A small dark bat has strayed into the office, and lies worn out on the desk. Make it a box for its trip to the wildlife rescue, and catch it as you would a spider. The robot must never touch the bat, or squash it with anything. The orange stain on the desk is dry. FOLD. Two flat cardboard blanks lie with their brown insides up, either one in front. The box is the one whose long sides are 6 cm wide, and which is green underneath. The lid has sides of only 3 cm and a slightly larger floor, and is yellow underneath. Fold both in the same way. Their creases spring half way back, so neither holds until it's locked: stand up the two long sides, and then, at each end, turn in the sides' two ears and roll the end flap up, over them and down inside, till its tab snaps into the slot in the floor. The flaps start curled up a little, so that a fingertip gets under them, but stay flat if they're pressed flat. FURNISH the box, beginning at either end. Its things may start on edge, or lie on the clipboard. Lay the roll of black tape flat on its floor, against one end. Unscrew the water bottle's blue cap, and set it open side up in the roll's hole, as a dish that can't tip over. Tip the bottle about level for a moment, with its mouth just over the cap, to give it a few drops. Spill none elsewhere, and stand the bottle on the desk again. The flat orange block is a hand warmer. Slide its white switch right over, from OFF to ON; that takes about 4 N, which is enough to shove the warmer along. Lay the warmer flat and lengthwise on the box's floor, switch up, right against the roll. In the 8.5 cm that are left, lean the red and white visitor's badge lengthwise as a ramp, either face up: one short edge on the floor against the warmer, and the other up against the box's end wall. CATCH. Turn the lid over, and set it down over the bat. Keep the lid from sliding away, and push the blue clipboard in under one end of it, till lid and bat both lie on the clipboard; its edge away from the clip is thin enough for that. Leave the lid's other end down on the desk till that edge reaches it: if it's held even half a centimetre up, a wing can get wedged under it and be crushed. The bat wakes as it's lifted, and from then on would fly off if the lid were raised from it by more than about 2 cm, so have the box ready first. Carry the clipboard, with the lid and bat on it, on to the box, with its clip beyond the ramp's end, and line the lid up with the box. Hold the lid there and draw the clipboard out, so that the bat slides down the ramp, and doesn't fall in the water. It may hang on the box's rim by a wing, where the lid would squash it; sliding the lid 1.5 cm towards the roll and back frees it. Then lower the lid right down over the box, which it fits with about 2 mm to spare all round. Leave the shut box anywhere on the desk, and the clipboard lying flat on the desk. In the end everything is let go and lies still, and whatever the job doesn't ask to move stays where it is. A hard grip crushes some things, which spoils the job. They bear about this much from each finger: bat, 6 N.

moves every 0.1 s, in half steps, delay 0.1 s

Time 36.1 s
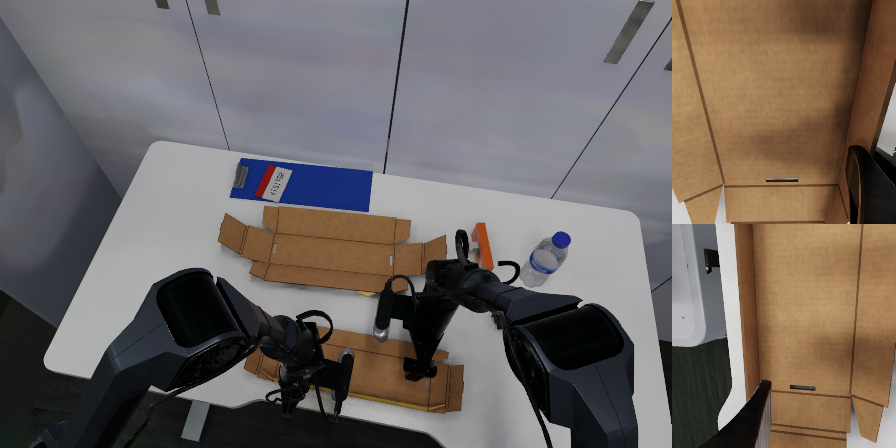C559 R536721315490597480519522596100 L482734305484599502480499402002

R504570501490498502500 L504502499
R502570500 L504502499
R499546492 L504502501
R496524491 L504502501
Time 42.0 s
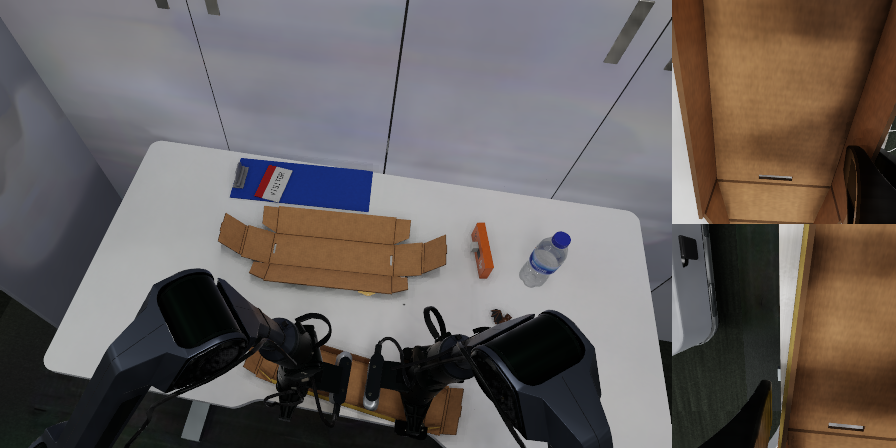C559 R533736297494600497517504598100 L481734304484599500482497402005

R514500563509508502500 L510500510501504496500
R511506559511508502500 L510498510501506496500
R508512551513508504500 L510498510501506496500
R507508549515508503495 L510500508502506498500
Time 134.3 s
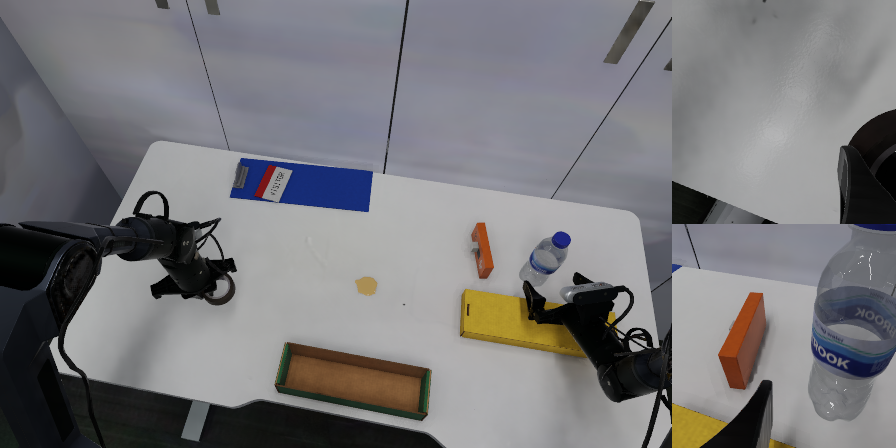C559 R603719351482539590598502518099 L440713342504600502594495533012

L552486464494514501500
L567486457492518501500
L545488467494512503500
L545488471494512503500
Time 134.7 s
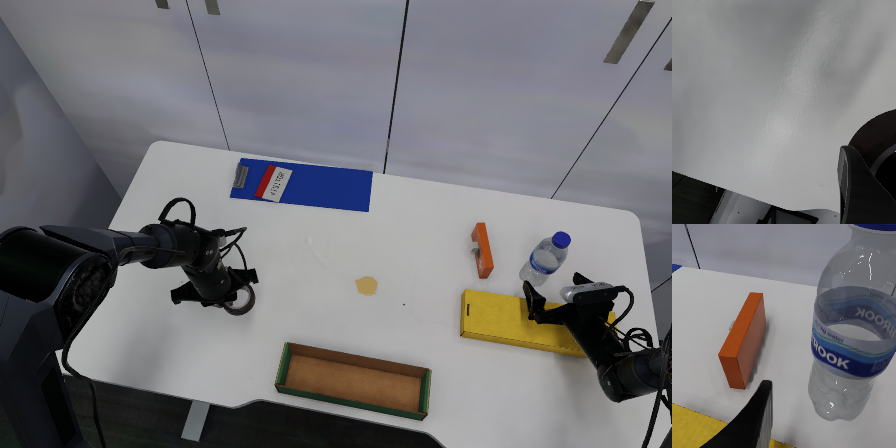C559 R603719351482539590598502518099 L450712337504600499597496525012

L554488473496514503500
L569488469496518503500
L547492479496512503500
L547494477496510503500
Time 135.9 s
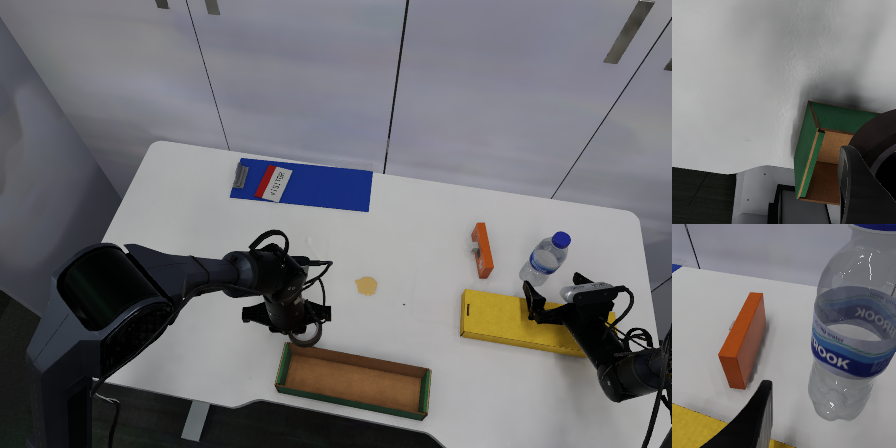C559 R603719351482539590598502518099 L482711323502600495600498499012

L552496476498508502500
L567494469500512502500
L545494477500508502500
L545496477500506502500
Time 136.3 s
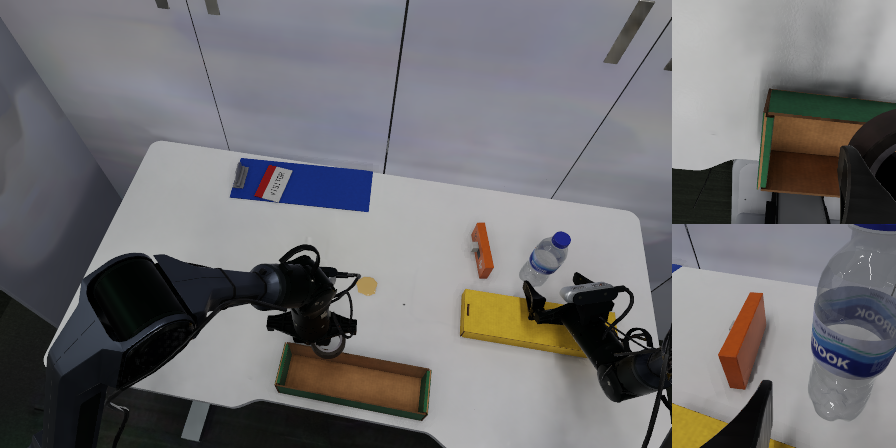C559 R603719351482539590598502518099 L492711319502600495600498493012

L552498476500506502500
L568498471500510502500
L547496479500506502500
L545500479500506502500
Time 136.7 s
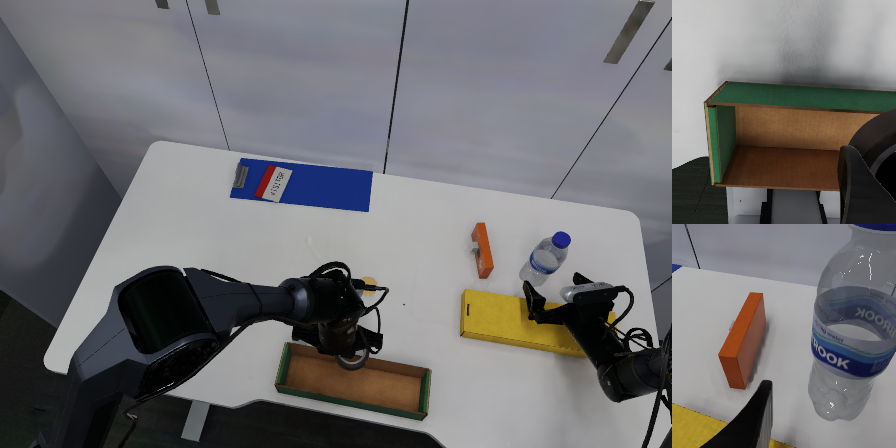C559 R603719351482539590598502518099 L503712314502600496599497487012

L550504476500504502500
L560506472500506502500
L545504479
L535504483
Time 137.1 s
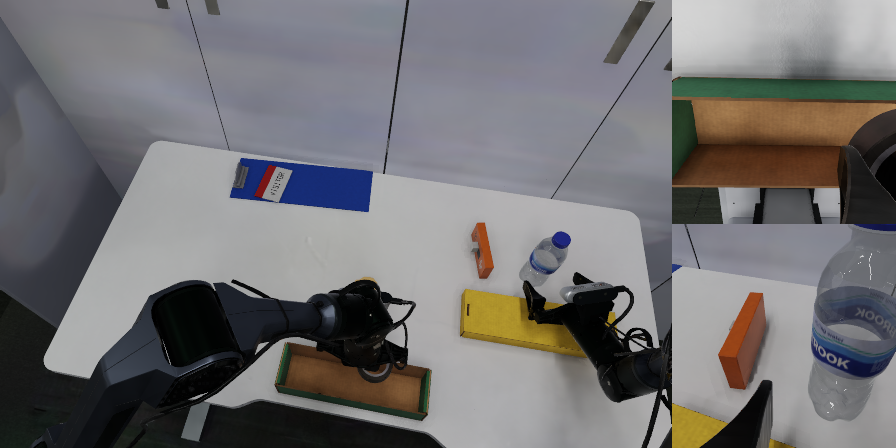C559 R603719351482539590598502518099 L512714309502600496599497483012

L528504487500500502500
L526504489
L522502490502502502500
L519500492
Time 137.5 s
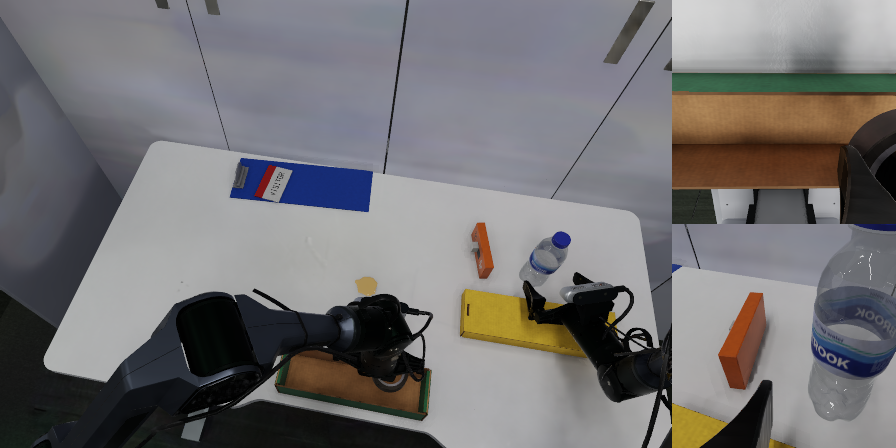C559 R603719351482539590598502518099 L518716306502600496598497482012

L513498495
L510498498
L510498498
L510498498
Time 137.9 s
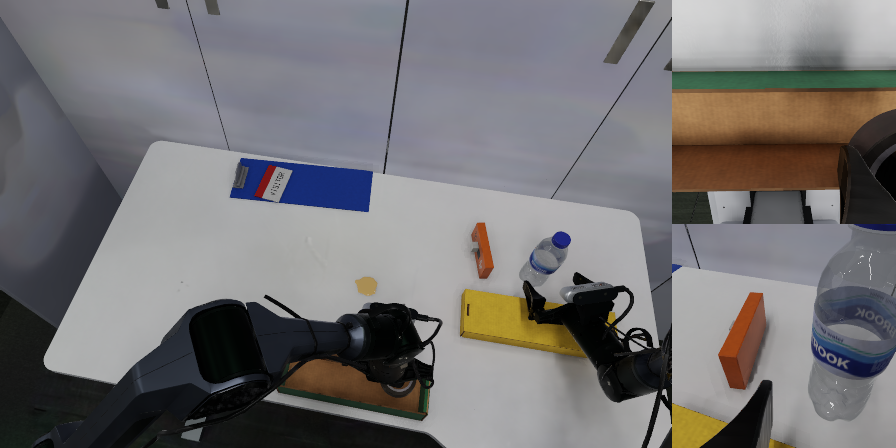C559 R603719351482539590598502518099 L522717305502600497598497481012

L510498498500500502500
L504494501
L500492502
L497492505
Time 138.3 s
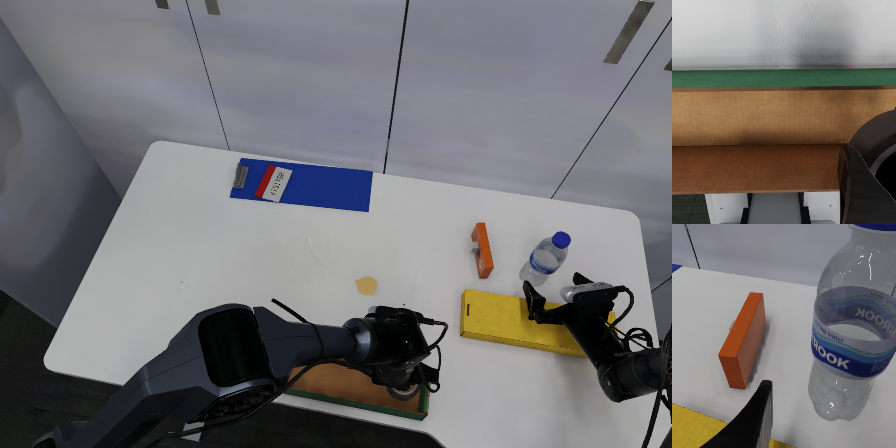C559 R603719351482539590598502518099 L524718304502600497598497481012

L495492505
L495492505
L495492505
L497492505
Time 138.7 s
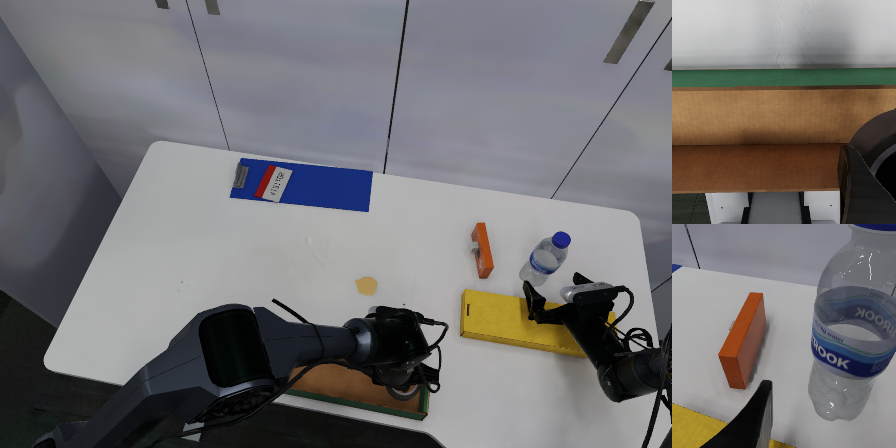C559 R603719351482539590598502518099 L523718304502600497598498481012

L499492504
L501494504
L501494504
L501494504
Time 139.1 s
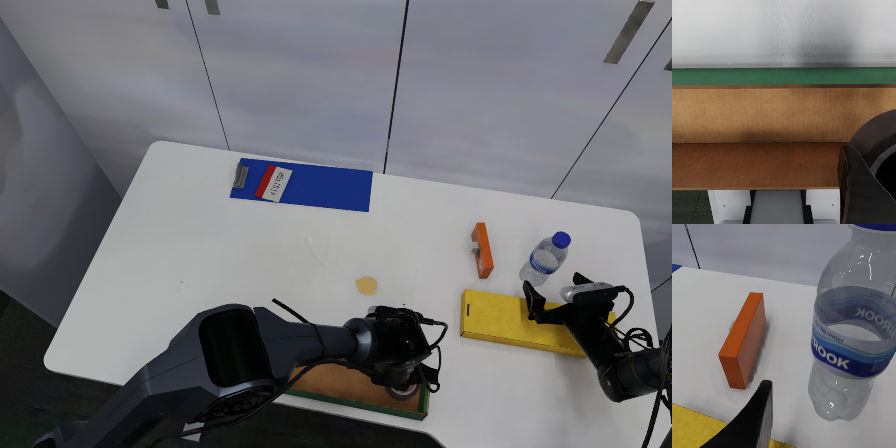C559 R603719351482539590598502518099 L523718304501600497598499481012

L501496504
L501496504
L501496504
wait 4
L502524498500502500490
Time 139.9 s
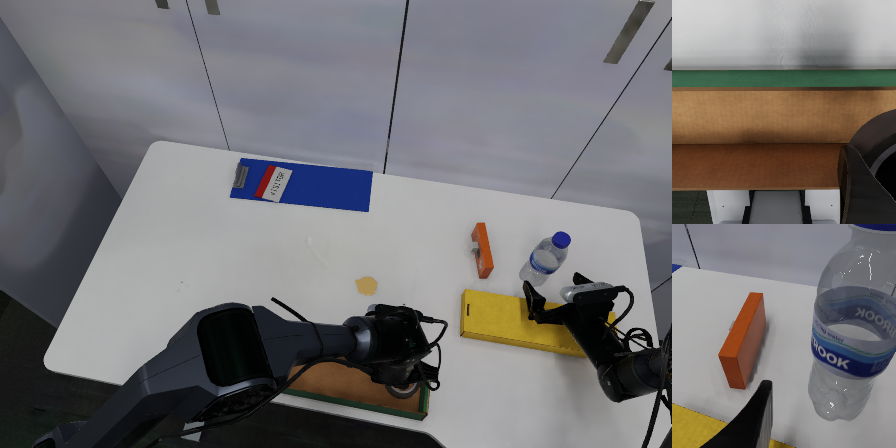C559 R603719351482539590598502518099 L523717304501600497598498481012

L501548496
L501570496
L501584496
R500516512 L499586496
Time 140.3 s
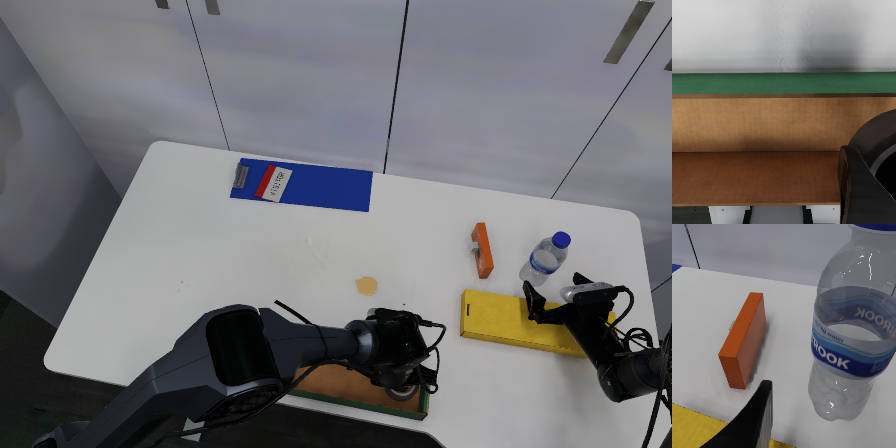C559 R603719351482539590598502518099 L523723304501600497598499481012

R503532524 L502584500
R499536539 L504566499
R495536548 L506550499
R488532553 L510534498
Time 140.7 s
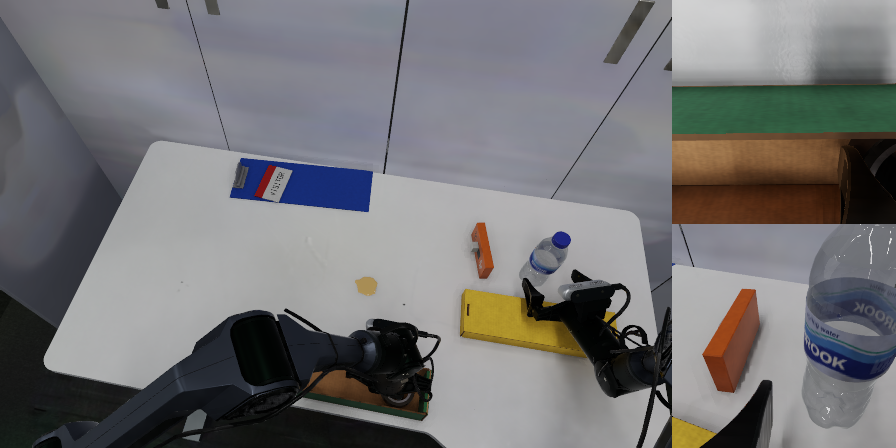C559 R605723355482538591598501519099 L523734304500600497598499480012

R488530555 L514526497
R491522536496502501492 L517520495
R495514517496504503492 L519518490
R497508505496502503485 L510516488498502500515
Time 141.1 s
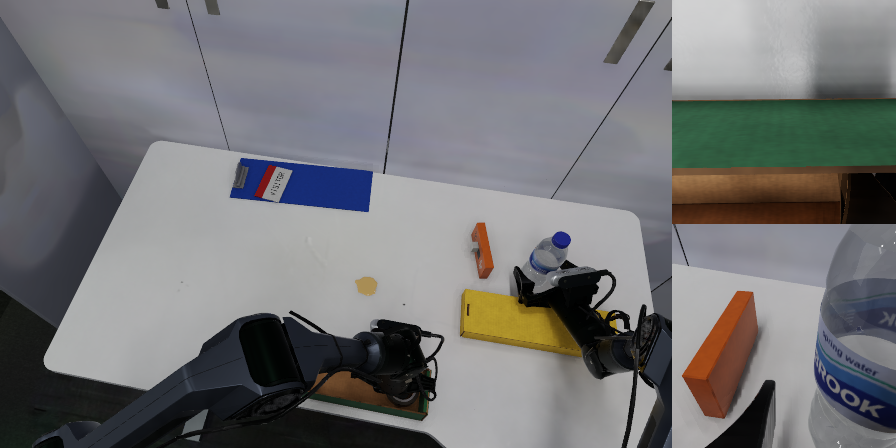C559 R603727362482538591598501519094 L526736305502600498598497481012

R500508502498502500485 L501516485498502502515
R500506502498502500485 L495516487499502504511
R500506502498502500485 L495516487
R500504500498502500485 L495516487
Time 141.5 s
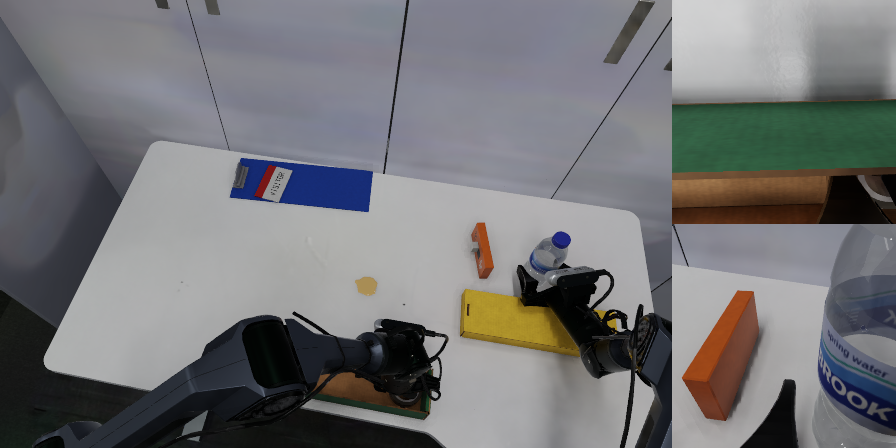C559 R602727363482538591598502519071 L528736305503600498598497481026

R500502500498500498485 L493518487
R500502500498500498485 L494514489
R498500500500500500485 L497508493
R498500500500500500485 L497504496
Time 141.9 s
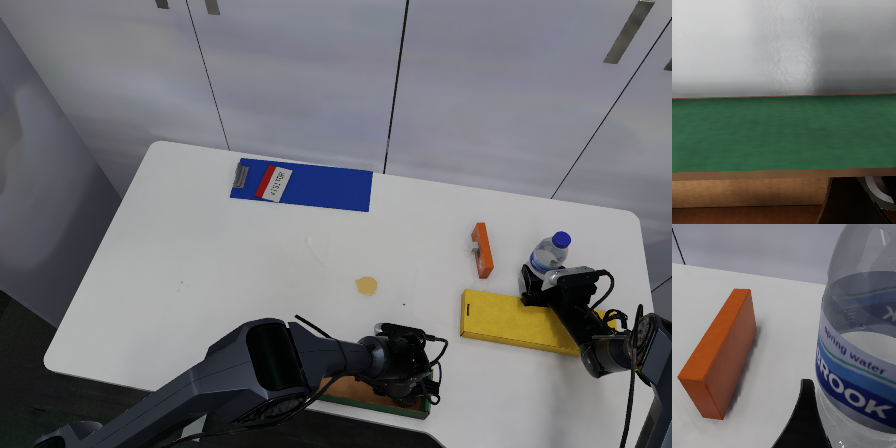C559 R603728363482538591598502518055 L527738303501600498598498480026

R500500500500500500492
R500500500500500500492
R500500500500500500492
hold
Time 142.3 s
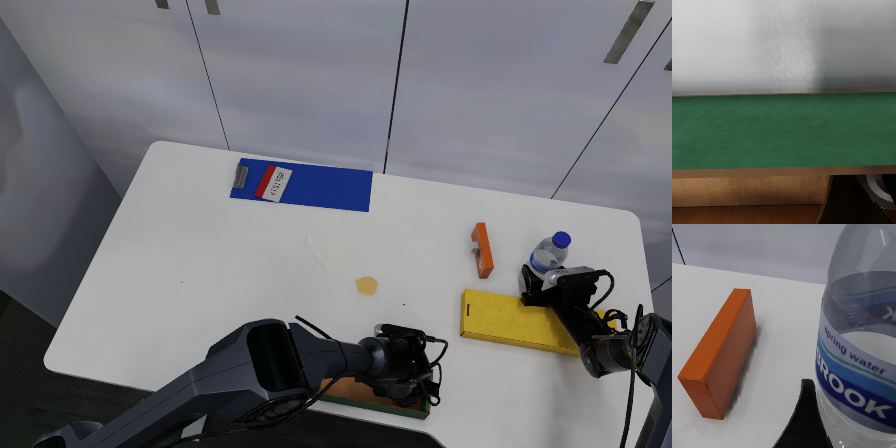C559 R603728363482538591598502518055 L527738303501600497598498480026

L498470500
L498440500
L498430500
R500466500 L502408500
R500430498 L500396498
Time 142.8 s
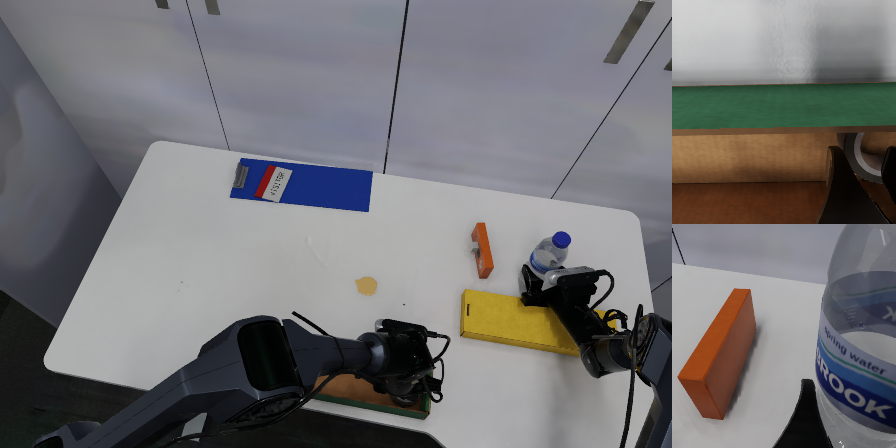C559 R603728363483539590598502518055 L527731303501600498598499480026

R472420501499496496490 L482404514500506498500
R446412514507492493490 L467418529499510496500
R425410524513488491490 L453434542499514496500
R445428523515490493490 L464458533498508498500
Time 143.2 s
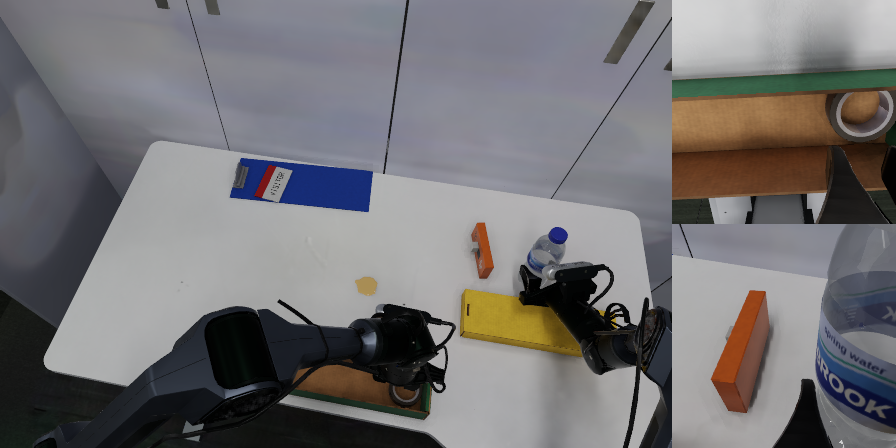C559 R598722360482546587598502519055 L525716305502600498597498476026

R447432520515490491490 L464458535499508496500
R443432519513490491490 L462452538499510496500
R431428521514490489490 L455442543501514494500
R447434522515492493490 L469454532501510494500
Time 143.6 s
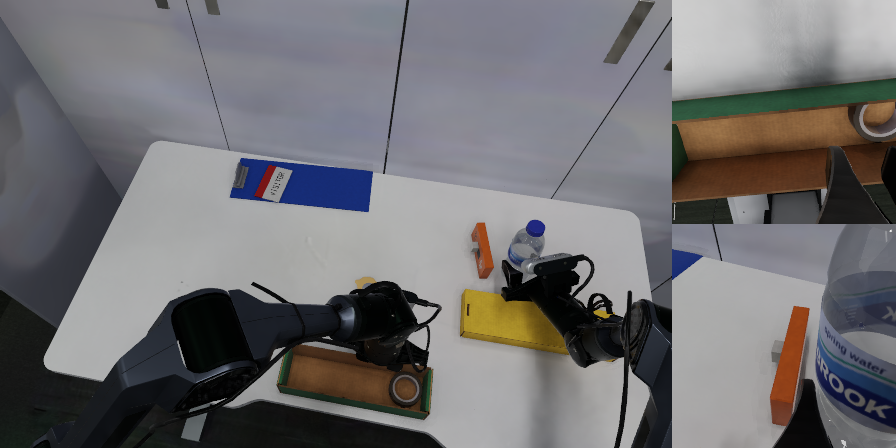C559 R588718361479547586597499524055 L518710311502600498596497471026

R441438521517490493490 L468454533501508494500
R433440521515488491490 L462450538503510493500
R423440521515486491490 L455442543502512491500
R443444521515490493490 L468456533503508493500
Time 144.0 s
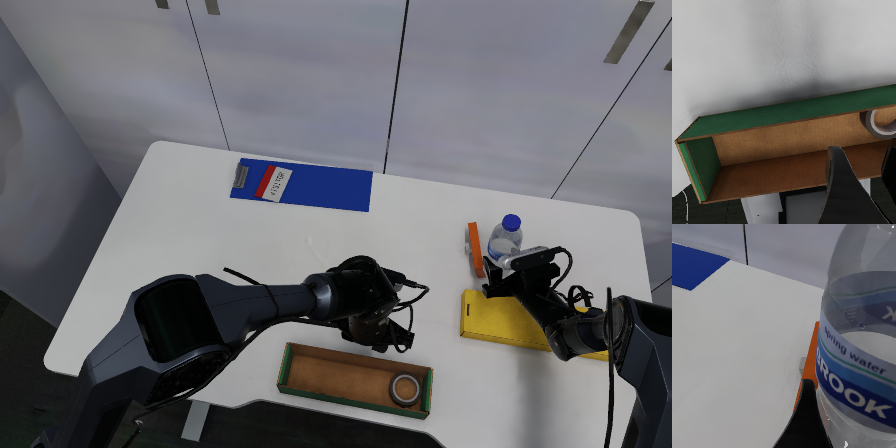C559 R577715362477548584595494530055 L513703317505600499594495466026

R439444522517488493490 L466456533503508493500
R433444521517488493490 L462452536505510493500
R423442523517488493490 L455442543506512491500
R441446521517490495490 L468456533505508493500
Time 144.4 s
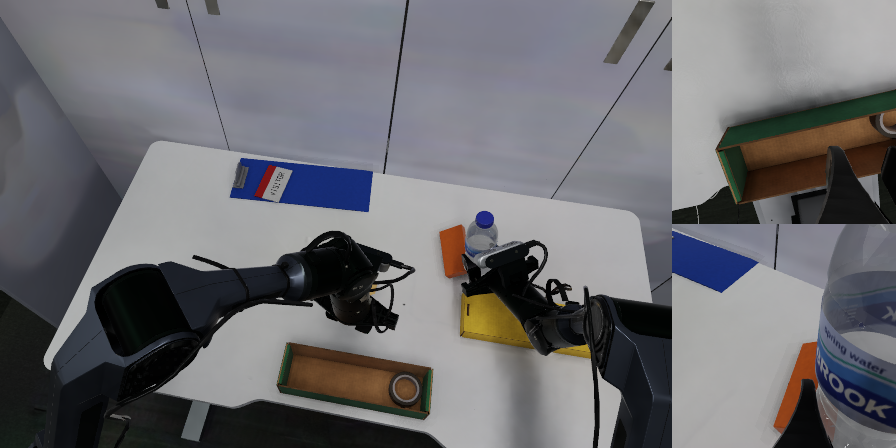C559 R567713362473549583593490536055 L507696323508600501592493461026

R437446520517488495490 L466456533507506493534
R429444522519488494490 L460452534507508493534
R421442523519488494490 L453442542510512490519
R439442524520490496490 L468456533507508493500
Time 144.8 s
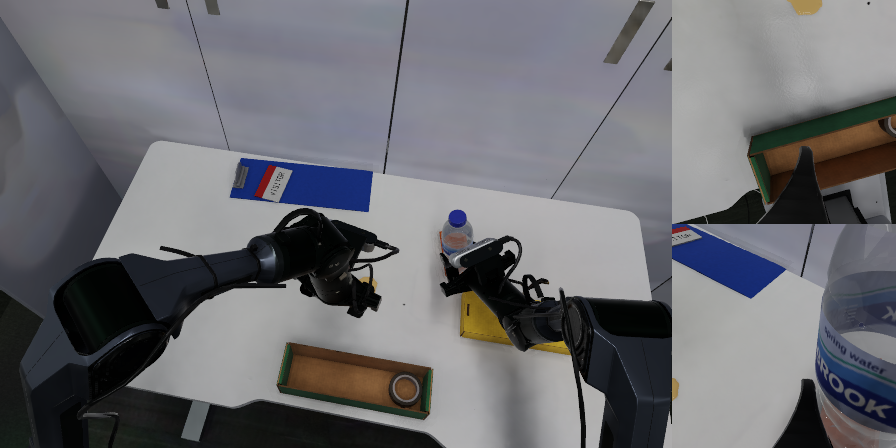C559 R556712363470549582590485542055 L502688329512599505590491456058

R437440524520490496490 L466456533509508492500
R430436530522488496490 L462452534509508492500
R420434531524488497490 L455442543513510491500
R437434530522490500490 L468456533511506492500
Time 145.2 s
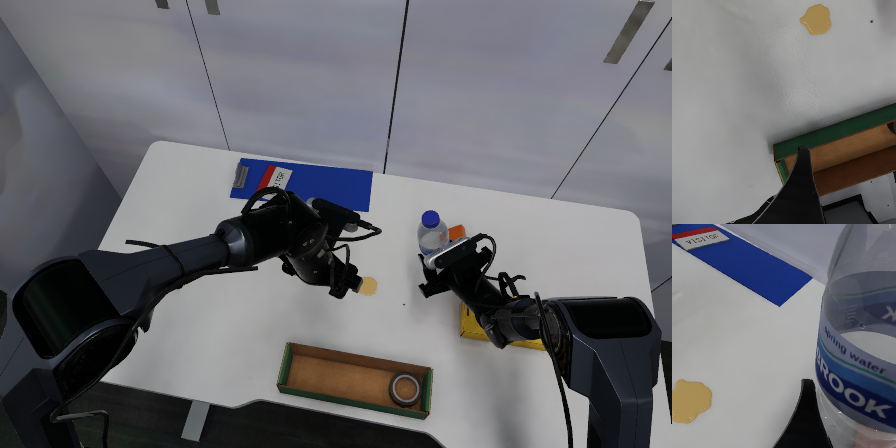C559 R545711363467550580586481547055 L496681336515598509587491452060

R434434529522490500490 L465458531511508494500
R428436528522490500490 L462452534513508493500
R418434530524488497490 L457442543517510493500
R436436526522490500490 L468456533513506493500
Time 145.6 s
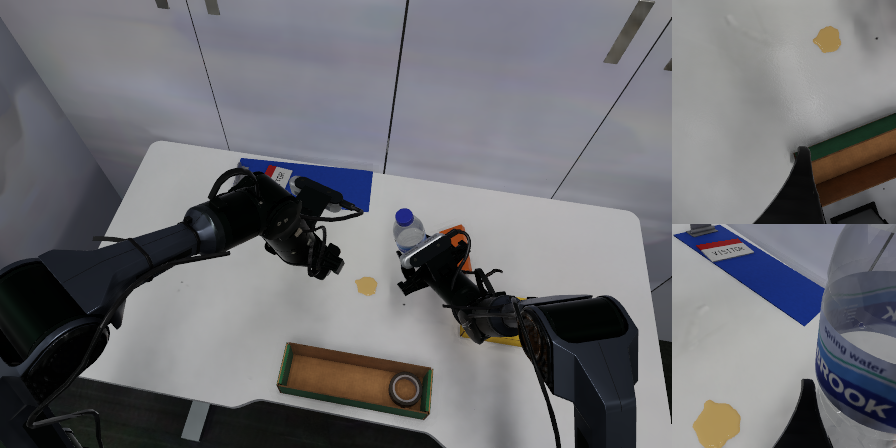C559 R534709364463548580583477552055 L490675341518597514585492447060

R431440525523490502490 L468456533513508495500
R426442526523492502490 L464450537515508495500
R418440530525492501490 L458440545519510494500
R435442524523492502490 L468450535515506493500
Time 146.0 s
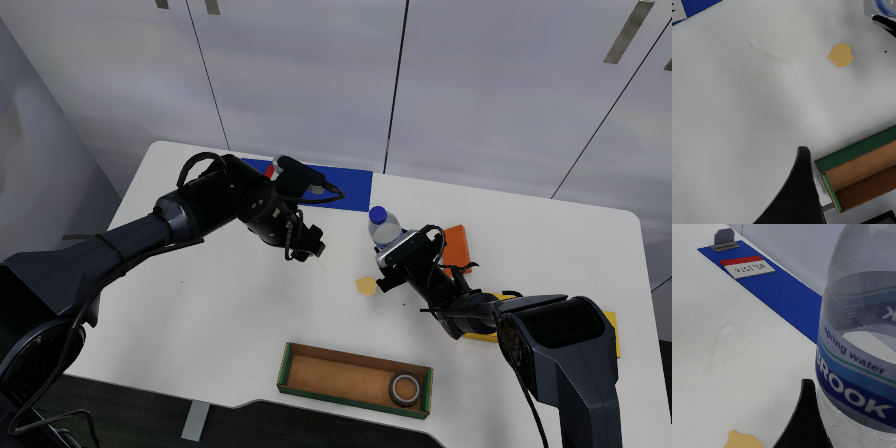C559 R523707365460545580579473555055 L484668347520596520582495443060

R433442523523492504490 L471448538517508495500
R425442524523492504490 L467440543519508494500
R415440526523492504490 L461430550524510496500
R433442521521492504490 L471444538517506495500
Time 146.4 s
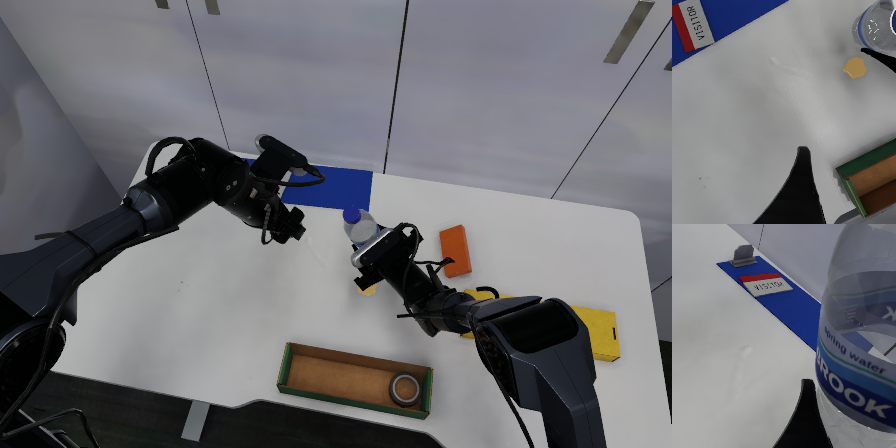C559 R512706367457543580576469557055 L478662353522594526579499439060

R431440521523492506490 L486462521519528505500
R425438524523492506490 L496478509519552517500
R419436525524494508490 L501482506523566522500
R433438521522494508490 L501482506519550515500
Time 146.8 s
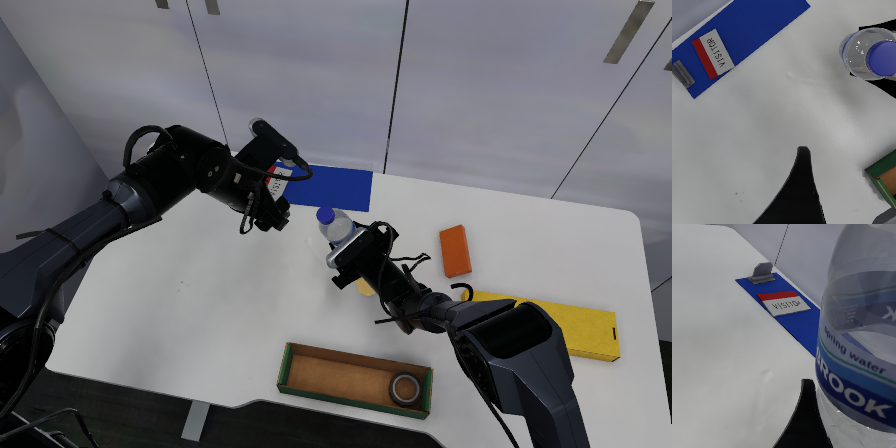C559 R501705368454540579573466560055 L475658356522593530567508426060

R441436519522494508490 L499482506517542513500
R449438522522496508490 L501484506514538510500
R453440521522498508490 L501484506514536510500
R457438520520498508490 L501484506514530508500
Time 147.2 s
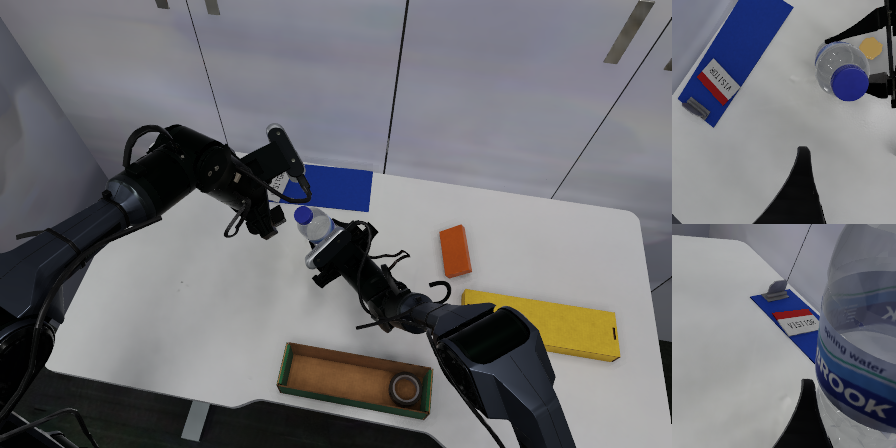C559 R493704368451537579571464561055 L475658356521593531544519412060

R463438519520498508490 L501484506511524506500
R469438518520498508490 L499484506511520504500
R471438520520498510490 L499484506509518502500
R473438519518498511490 L499482506509516502500
